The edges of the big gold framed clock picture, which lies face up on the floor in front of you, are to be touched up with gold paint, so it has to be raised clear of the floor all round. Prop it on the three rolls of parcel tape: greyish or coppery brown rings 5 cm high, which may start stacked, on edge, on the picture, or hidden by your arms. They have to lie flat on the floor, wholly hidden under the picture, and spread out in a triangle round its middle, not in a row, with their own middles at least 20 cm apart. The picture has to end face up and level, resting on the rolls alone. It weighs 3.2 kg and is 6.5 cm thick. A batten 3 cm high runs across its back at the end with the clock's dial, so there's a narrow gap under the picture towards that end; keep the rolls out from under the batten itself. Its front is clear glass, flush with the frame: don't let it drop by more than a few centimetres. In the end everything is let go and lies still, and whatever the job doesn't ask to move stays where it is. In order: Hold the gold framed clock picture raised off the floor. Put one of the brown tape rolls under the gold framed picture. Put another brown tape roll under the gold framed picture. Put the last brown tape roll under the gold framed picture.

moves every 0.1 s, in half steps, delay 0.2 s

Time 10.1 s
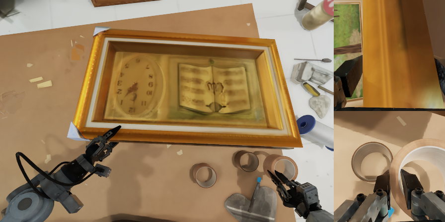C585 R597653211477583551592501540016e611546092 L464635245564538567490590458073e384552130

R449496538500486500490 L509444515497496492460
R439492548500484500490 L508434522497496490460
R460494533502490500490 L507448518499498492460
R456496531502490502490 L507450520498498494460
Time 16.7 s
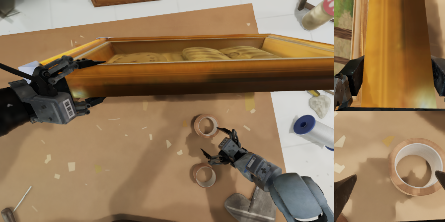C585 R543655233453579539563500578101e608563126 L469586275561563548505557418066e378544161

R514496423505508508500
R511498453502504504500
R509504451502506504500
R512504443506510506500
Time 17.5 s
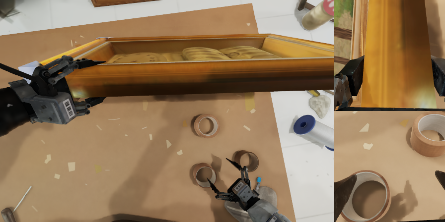C585 R548655208451572549571501571101e613550100 L469586275561563548505557418066e378544161

R511518427502510504500
R508512447502506504500
R507516459502506502500
R504516468502506502500
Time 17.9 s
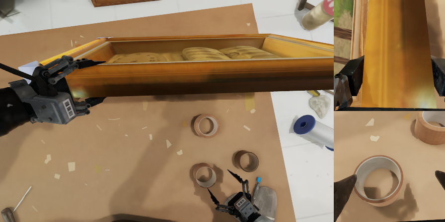C585 R549656198451568555575500566101e612546093 L469586275561563548505557418066e378544161

R502518468500506502500
R502516474
R500512478500504502500
R501510482
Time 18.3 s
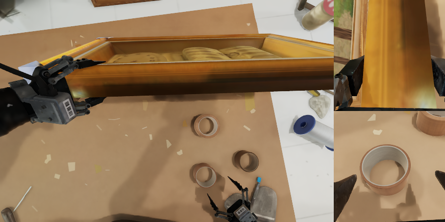C585 R550659193453567558578500563101e610545089 L469586275561563548505557418066e378544161

R503512482502502500500
R503510484502502500500
R499510480500504502500
R499508486
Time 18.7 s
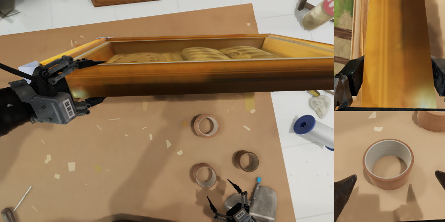C585 R550660190454565560579500561101e609545087 L469586275561563548505557418066e378544161

R501506490
R502502496
hold
hold
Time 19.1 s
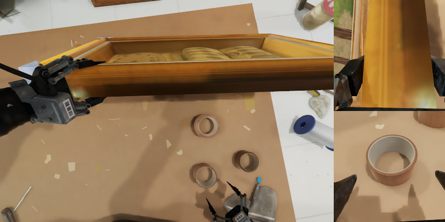C585 R550661189454565561580500560101e607546087 L469586275561563548505557418066e378544161

hold
R485520515
R470536532
R465536539
R480522526
R485520519
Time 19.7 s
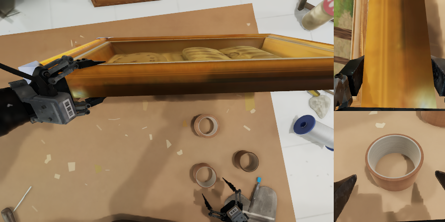C585 R545666193454565561580500560101e604551089 L469586275561563548505557418066e378544161

R485522519
R485520521
R489516519
R491514515
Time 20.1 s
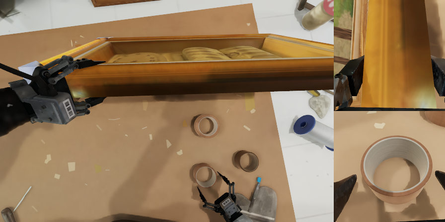C585 R542670196454565561580500560101e601556092 L469586275561563548505557418066e378544161

R491512511
R491510511
R491510511
R491510511
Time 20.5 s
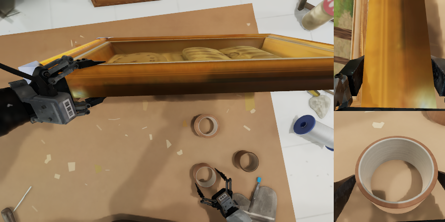C585 R541672199454565561580500560101e599559094 L469586275561563548505557418066e378544161

R493508509
R496504506
hold
hold
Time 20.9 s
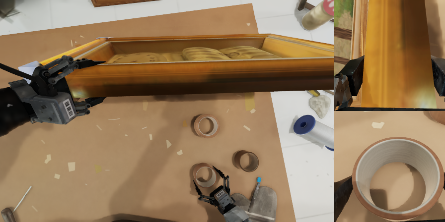C585 R540674200454565561580500560101e598560095 L469586275561563548505557418066e378544161

hold
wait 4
R500500500500500500460
R500500500500500500460
R500500500500500500460
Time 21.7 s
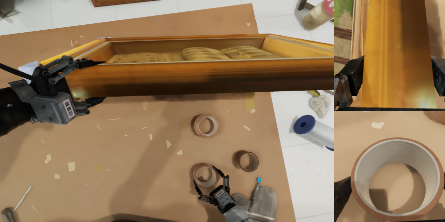C585 R540674200454565561580500560092e598560095 L469586275561563548505557418066e378544161

R500500500500500500460
R500500500500500500460
R500500500500500500460
R491462513
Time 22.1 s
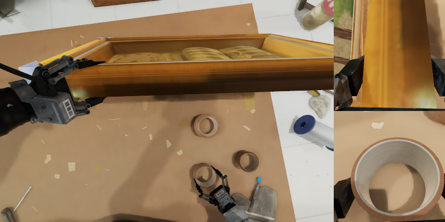C585 R540674200454565561580500560090e598560095 L469586275561563548505557418066e378544161

R482424527
R470428550
R462456561
R461474565
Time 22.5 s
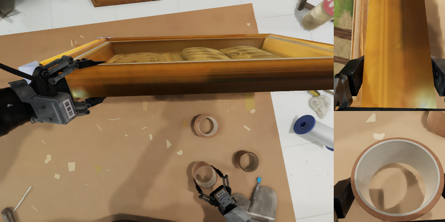C585 R537665205454566560580500561090e599560095 L469586275561563548505557418066e378544161

R459480567
R459486567
R461490565
R462494563
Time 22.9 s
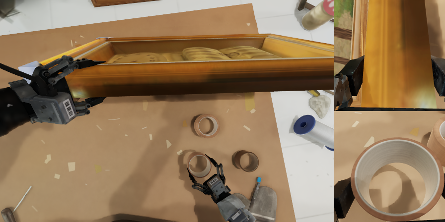C585 R529662217454565560580500560090e595565101 L469586275561563548505557418066e378544161

R461496565
R461496565
R463496565
R463498565
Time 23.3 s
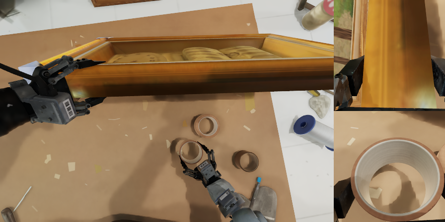C585 R521661230454565560580500560090e589571110 L469586275561563548505557418066e378544161

R462498563
R462496563
R463498565
R463498565
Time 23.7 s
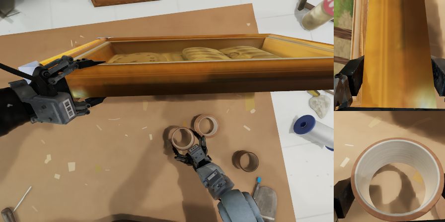C585 R513661242454565560580500560090e583576120 L469586275561563548505557418066e378544161

R462498563
R462498563
R462498563
R464500563
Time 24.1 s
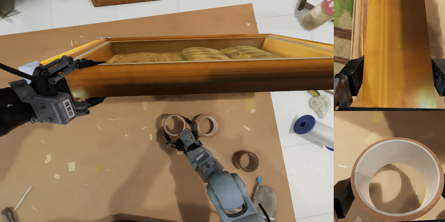C585 R505661255454565560580500560090e576579132 L469586275561563548505557418066e378544161

R464504563e481500574
R464504563e486496577
R464510563
R462514563
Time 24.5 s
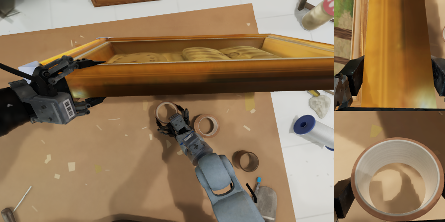C585 R497662267454565560580500560090e569580145 L469586275561563548505557418066e378544161

R466520557
R484514535
R490520523e497486546
R490528523e496484550
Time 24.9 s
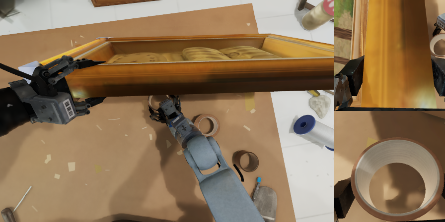C585 R490664278454565561580500561090e563579158 L469586275561563548505557418066e378544161

R488528525
R489524519
R493518515
R497516512
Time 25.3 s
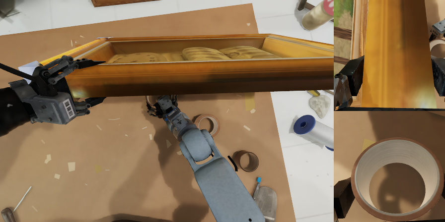C585 R487669282454565561580500561090e560576165 L469586275561563548505557418066e378544161

R495512512e496488530
R495510510e500488528
R500510506
R502514502
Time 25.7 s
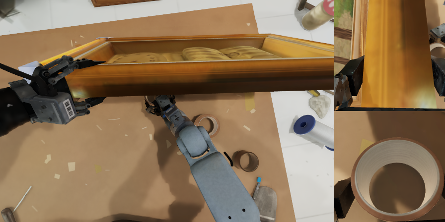C585 R486672284454565560580500561090e557575170 L469586275561563548505557418066e378544161

R500512500
R500506502
Re505496508
R502502500
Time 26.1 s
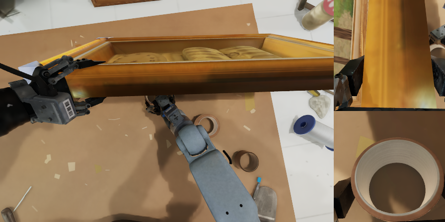C585 R486673284454565561580500561090e557574172 L469586275561563548505557418066e378544161

R504504498
R504502498
R504502498
R504502500
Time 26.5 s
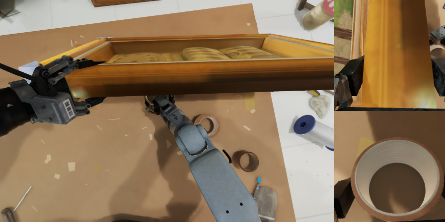C585 R486673284454565561579500561090e557573173 L469586275561563548505557418066e378544161

hold
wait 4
R502502498500500500514
R502502498500500500513
R502502498500500500511
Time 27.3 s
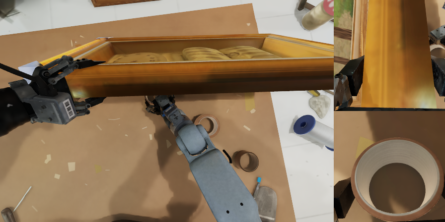C585 R486673284454565561580500560090e557573173 L469586275561563548505557418066e378544161

R496498500
R494496502
R496496502
R496496502
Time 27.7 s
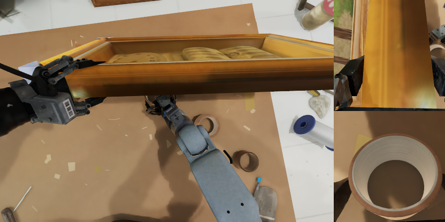C585 R487674284454565561580500560101e558573172 L469586275561563548505557418066e378544161

R515462479
R533426456
R540428449500504502500
R529440454502508502500
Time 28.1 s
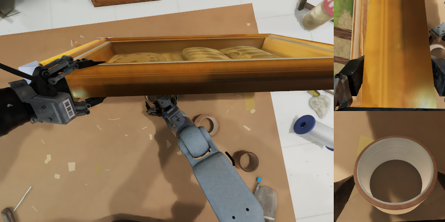C585 R492669280455566560580500560101e564575166 L469586275561563548505557418066e378544161

R529452456502510502500
R520474470e540498471
R528484470500506502500e540494475
R541484463500506500500
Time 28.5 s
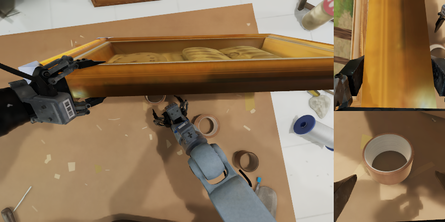C585 R498660271458566563584501555101e578577153 L469586275561563548505557418066e378544161

R553486450498508498500
R532490468
R528492470500506502500
R545494463500510502500
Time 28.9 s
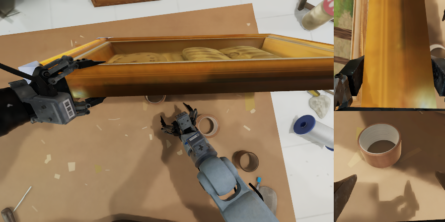C585 R506658264462566564586500551101e586575145 L469586275561563548505557418066e378544161

R561500450498510498500
R534498469498506500500
R532496472500506500500
R545496463500508500500
